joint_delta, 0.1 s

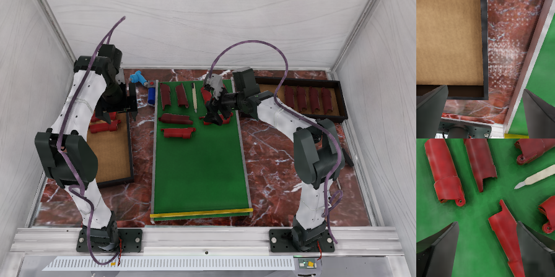R joints 25 110 82 -13 -38 -27, 414 -9 134, 28 81 -52, 94 -34 -1, 59. L joints -5 105 104 -76 -3 -14, 354 279 183, 23 3 -97, 16 -99 0, 74. Camera -182 6 952, 51 -1 -86, 0 -100 1

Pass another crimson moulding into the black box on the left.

R559576595436407414501 L500500500500500500501
